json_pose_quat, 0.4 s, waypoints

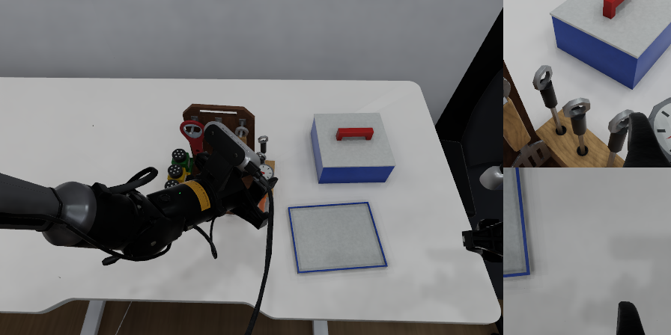R 206 -353 158, 33 0 -94, -1 -100 0, 36. L 301 -19 179, 61 -63 -48, -73 -69 -2, 33. Camera 9 -10 634, 56 1 -83, 2 -100 0
{"right": {"position": [0.206, -0.353, 0.158], "rotation": [0.000, 0.985, -0.006, 0.170], "gripper": 0.036}, "left": {"position": [0.301, -0.019, 0.179], "rotation": [0.193, 0.787, -0.346, 0.473], "gripper": 0.033}}

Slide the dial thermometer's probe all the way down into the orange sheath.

{"right": {"position": [0.206, -0.353, 0.157], "rotation": [0.000, 0.986, -0.006, 0.169], "gripper": 0.037}, "left": {"position": [0.302, -0.020, 0.170], "rotation": [0.190, 0.790, -0.347, 0.468], "gripper": 0.000}}
